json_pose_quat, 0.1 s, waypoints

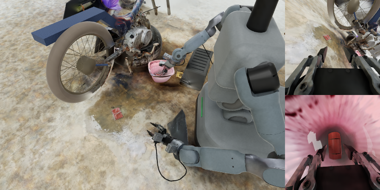R 356 -403 33, 38 -5 -93, -14 -99 0, 57. L 355 213 201, 77 -54 -34, -21 -72 66, 52. Camera 304 670 1151, 12 -58 -80, -98 -21 0
{"right": {"position": [0.356, -0.403, 0.033], "rotation": [0.015, 0.979, -0.067, 0.193], "gripper": 0.057}, "left": {"position": [0.355, 0.213, 0.201], "rotation": [0.369, 0.816, 0.069, 0.441], "gripper": 0.052}}

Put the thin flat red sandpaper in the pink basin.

{"right": {"position": [0.355, -0.402, 0.032], "rotation": [0.013, 0.978, -0.069, 0.195], "gripper": 0.058}, "left": {"position": [0.355, 0.213, 0.202], "rotation": [0.364, 0.817, 0.066, 0.441]}}
